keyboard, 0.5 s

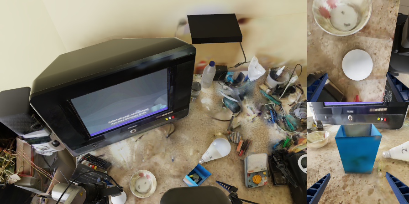R 262 1195 190, -68 34 66, 71 5 70, 101. L -203 1193 164, 46 88 11, 23 0 -97, 101. Camera 1270, -1 87 49, 100 1 0

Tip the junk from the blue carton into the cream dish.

R> a12 f7 w12
